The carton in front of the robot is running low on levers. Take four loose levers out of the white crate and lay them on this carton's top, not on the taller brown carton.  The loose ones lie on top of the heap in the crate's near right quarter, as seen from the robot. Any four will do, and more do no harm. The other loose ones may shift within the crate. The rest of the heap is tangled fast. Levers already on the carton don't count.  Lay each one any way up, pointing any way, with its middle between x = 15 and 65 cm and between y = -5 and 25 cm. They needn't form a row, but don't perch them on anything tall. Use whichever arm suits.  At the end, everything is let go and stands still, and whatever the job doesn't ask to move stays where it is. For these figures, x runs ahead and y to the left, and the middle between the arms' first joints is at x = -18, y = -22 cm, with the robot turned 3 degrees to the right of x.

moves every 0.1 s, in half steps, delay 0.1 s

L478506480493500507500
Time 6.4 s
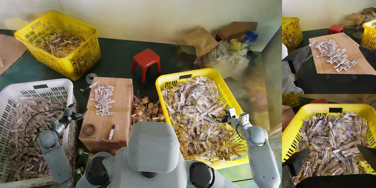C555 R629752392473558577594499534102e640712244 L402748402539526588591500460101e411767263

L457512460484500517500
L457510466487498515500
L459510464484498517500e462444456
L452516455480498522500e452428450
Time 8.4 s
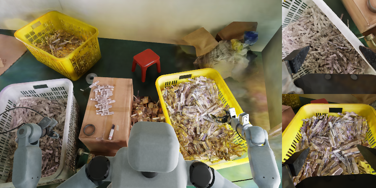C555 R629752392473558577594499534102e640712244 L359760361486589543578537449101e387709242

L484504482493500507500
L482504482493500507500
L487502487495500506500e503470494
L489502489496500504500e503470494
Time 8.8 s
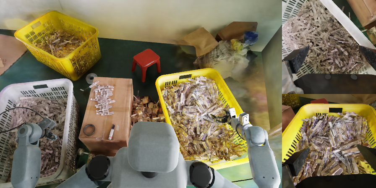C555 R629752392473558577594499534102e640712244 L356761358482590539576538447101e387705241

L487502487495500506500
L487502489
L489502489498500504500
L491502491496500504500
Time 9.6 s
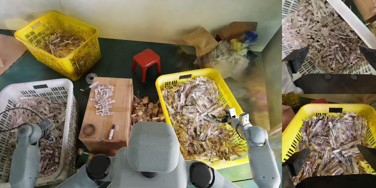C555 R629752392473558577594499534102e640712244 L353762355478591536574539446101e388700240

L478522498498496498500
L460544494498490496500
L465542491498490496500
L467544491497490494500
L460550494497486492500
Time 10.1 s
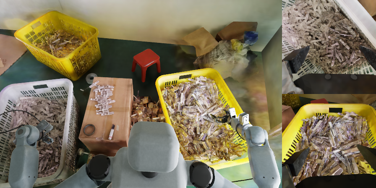C555 R629752392473558577594499534102e640712244 L346768354478592533578537449101e387701242

L451558490495482491500
L469536491496490496500
L470536493497490494500
L460548494497484492500
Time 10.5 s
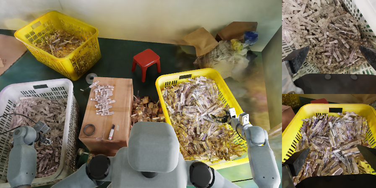C555 R629752392473558577594499534102e640712244 L339777352480594529584532456101e384702246

L449558487495480491500
L469536489496488496500
L469536491496490496500
L464544495497488494500e485494529
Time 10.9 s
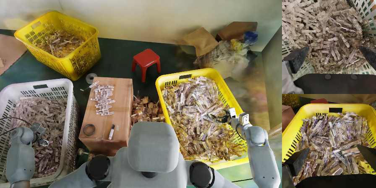C555 R629752392473558577594499534102e640712244 L332786351481595525589527463101e382703250

L459548490497486494500e485492531
L465538487496488496500
L473532490496492496500
L478526494498494496500
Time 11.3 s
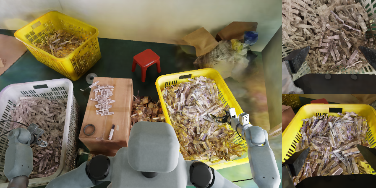C555 R629752392473558577594499534102e640712244 L326793350483596521593523470101e379703255

L480522496
L484518495498496500500
L488514497e495488514
L490512499500498498500e495486514
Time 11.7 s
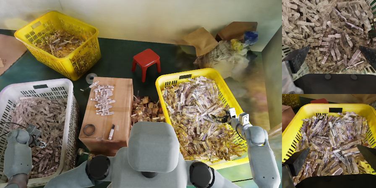C555 R629752392473558577594499534102e640712244 L322797349484597520594521472101e378703258

L486512495
L486512495498496500500
L492512495
L496506500
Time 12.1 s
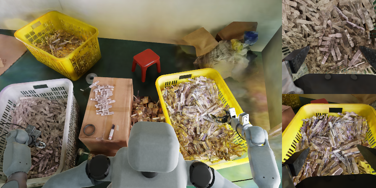C555 R629752392473558577594499534102e640712244 L320800349484597519594520474101e377702260

L498504498
hold
hold
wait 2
L495526486502492496479
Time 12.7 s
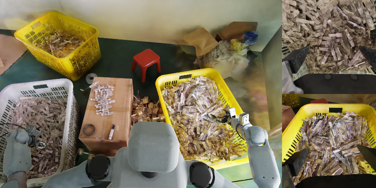C555 R629752392473558577594499534102e640712244 L320800349484597519594520474101e377702260

L491552469503484494479
L489548465498486496485
L493546467500482496471
L491552465503476494474
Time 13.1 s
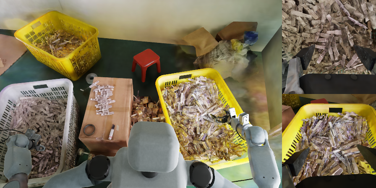C555 R629752392473558577594499534102e640712244 L319808344486597519597518483078e377704260

L492556457501478492482e500502498
L490554459503476492472e500500502
L488558455501474494476
L490552457501478494484
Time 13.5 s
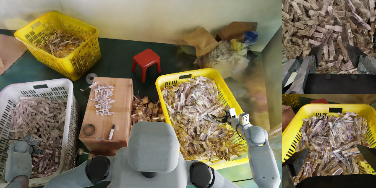C555 R629752392473558577594499534102e640712244 L317819338487597520599513501044e378706259

L491554465501480494495
L489556471503478494500e495508514
L491552471502480496500e494502518
L491538471498488498500
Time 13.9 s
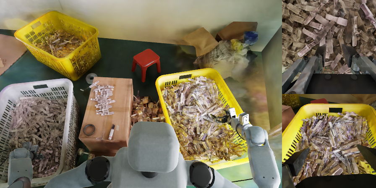C555 R629752392473558577594499534102e640712244 L316830332489597520598508517033e378710260

L496534482498492498500
L494528495
L496526498e490494525
L494520497500498500500e490488527
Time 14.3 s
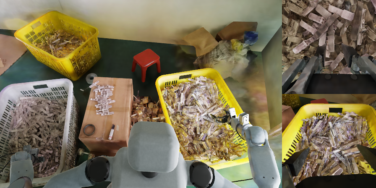C555 R629752392473558577594499534102e640712244 L315836329489597520597507522033e377711263

L495518490498498500500
L495518490
L496516496498498500500
L498514500e494494522
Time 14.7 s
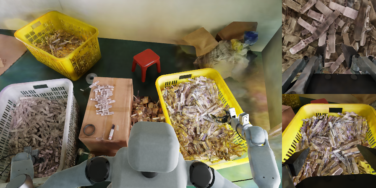C555 R629752392473558577594499534102e640712244 L314840328489598519597506523033e376710266

L498512500500498500500e492490521
L497508492
L497504492
hold
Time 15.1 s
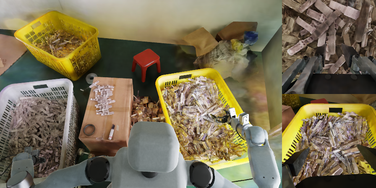C555 R629752392473558577594499534102e640712244 L314842328489598519597506524033e375709269

hold
hold
L498504502
L498510502
L498514502
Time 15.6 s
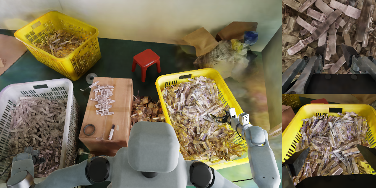C555 R629752392473558577594499534102e640712244 L314843328489598519597506524033e375709270

L498514502
L498512502e494498522
L498512502e494496522
L496514498
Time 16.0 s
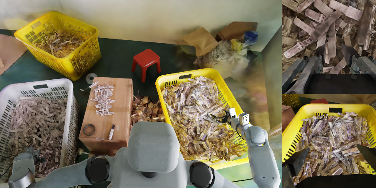C555 R629752392473558577594499534102e640712244 L314845329489597520597506524033e374710273

L496516498
L498514504
L500512504
L500512504
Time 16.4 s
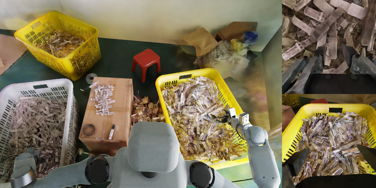C555 R629752392473558577594499534102e640712244 L313848329489598519597506524033e374712275

L498514502
L500512502
L500510500
L500510500e499504510
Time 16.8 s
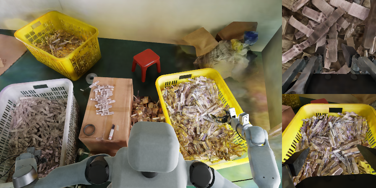C555 R629752392473558577594499534102e640712244 L313850330489598519597507524033e374714276

L500510500e499502510
L498508498
L498506500
L498508500
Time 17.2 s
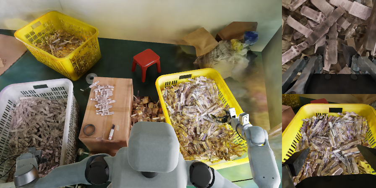C555 R629752392473558577594499534102e640712244 L313852330489598519597506524033e374715278

L500508500
L500508500
L500506500
hold
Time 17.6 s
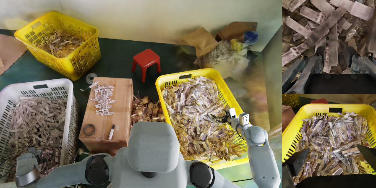C555 R629752392473558577594499534102e640712244 L312853331489598519597507524033e374717278

hold
hold
L502500496
hold
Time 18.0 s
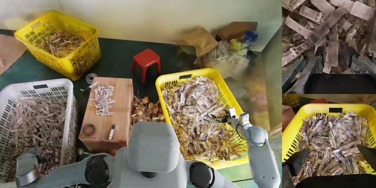C555 R629752392473558577594499534102e640712244 L312853331489598519597507524033e374717278

hold
L502500504
L502500504
L502500504500500500466
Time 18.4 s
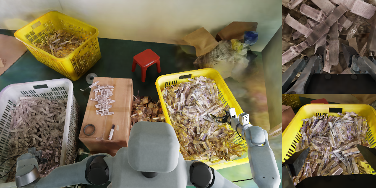C555 R629752392473558577594499534102e640712244 L312853330489598519597507524033e374717278

L500500500500500500466
L502500500500500500477
L502500500500500500477
L502500502500500500477
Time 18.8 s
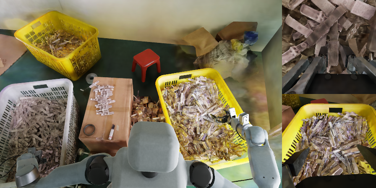C555 R629752392473558577594499534102e640712244 L312853330489598519597507524023e374717278

L502486500
L502472498
L502432496
L507398491
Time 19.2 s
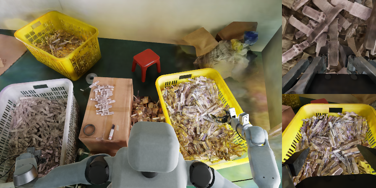C555 R629752392473558577594499534102e640712244 L312849330489598519597506525023e374712276

L511378489
L511366493e523444406
L503408508
L502466518
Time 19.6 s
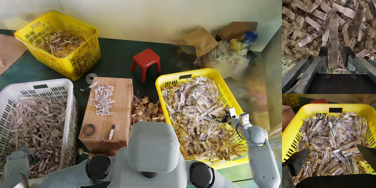C555 R629752392473558577594499534102e640712244 L313828326488598517597507525023e375701265

L507498507
hold
hold
hold
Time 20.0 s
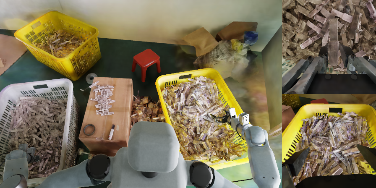C555 R629752392473558577594499534102e640712244 L314826328489598519597507525023e376699262

hold
L509462507502502502490
L521424514504502502490
L534400529508514503490
L545394538510526503490
L553398541510530503490
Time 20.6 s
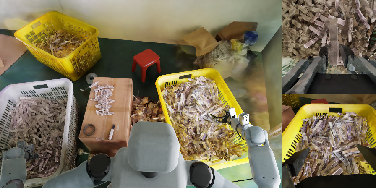C555 R629752392473558577594499534102e640712244 L318811330488597522598508518023e380695254

L559402541508534501490e526488454
L566410544508538501490e522500460
L566414552510536501490
L570424550508538501490
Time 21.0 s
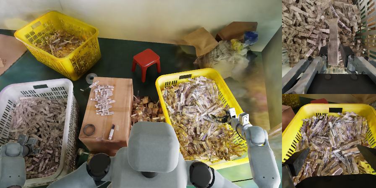C555 R629752392473558577594499534102e640712244 L330792337494596529599508494023e384691246

L570432548508538501490e507510485
L570440545506538499490e505528488
L572442553508538499490
L566452548506534501490
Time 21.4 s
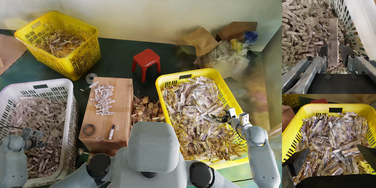C555 R629752392473558577594499534102e640712244 L344779346503594533594509468023e386692244

L562464542504532498490e491526509
L547474530502526498490e491536509
L549472537504524498490
L555472539504528498490
